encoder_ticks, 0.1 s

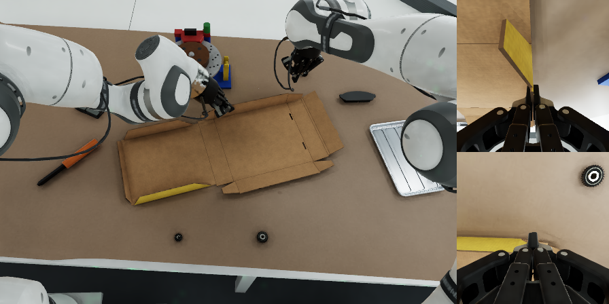R joints 9 35 7 -82 1 118 -3, 684 -197 80, -3 8 -100, 32 -94 -9, 0. L joints 1 32 -39 -114 -19 165 -116, 586 -1 41, 17 -55 -82, 95 30 0, 4. Camera -9 7 837, 49 -1 -87, 4 -100 4
2155,2448,2127,1112,2058,3391,2018,0,2061,2417,1604,750,1832,3931,734,4

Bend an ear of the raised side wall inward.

2155,2441,2128,1102,2060,3394,2019,0,2061,2417,1604,750,1832,3931,734,0
